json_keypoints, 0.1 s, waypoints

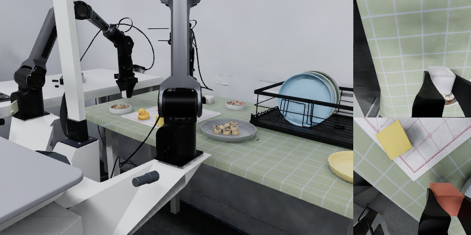R 267 -135 44, -1 0 -100, 64 -77 -1, 32. L 412 259 54, 1 1 -100, -19 -98 -1, 31. Camera -567 -676 372, 79 54 -30, 57 -82 0
{"right": {"points": [268.5, -135.0, 163.5, 250.8, -115.2, 43.7, 284.0, -154.8, 43.4]}, "left": {"points": [410.6, 257.8, 173.9, 406.8, 233.4, 53.7, 416.7, 283.7, 54.1]}}

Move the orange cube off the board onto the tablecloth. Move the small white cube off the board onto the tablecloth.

{"right": {"points": [251.2, -149.0, 151.6, 239.9, -131.3, 31.7, 261.2, -166.0, 31.5]}, "left": {"points": [423.9, 301.8, 163.8, 423.4, 281.9, 43.7, 427.5, 322.2, 43.9]}}
